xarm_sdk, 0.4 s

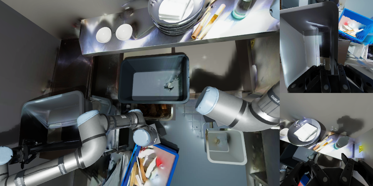R 371 -362 721, 50 0 -87, -2 -100 -1, 87. L 118 862 502, 15 -3 -99, -97 16 -16, 37. Camera -3 -1 1206, 29 21 -93, -27 -92 -29
right.set_servo_cartesian([371.0, -362.2, 720.5, -179.5, -29.7, -1.2])
right.set_gripper_position(849)
left.set_servo_cartesian([118.0, 861.9, 502.2, -171.0, -0.3, -99.6])
left.set_gripper_position(362)

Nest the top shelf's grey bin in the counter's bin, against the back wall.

left.set_servo_cartesian([95.4, 878.7, 487.4, -171.3, -0.3, -99.5])
left.set_gripper_position(367)
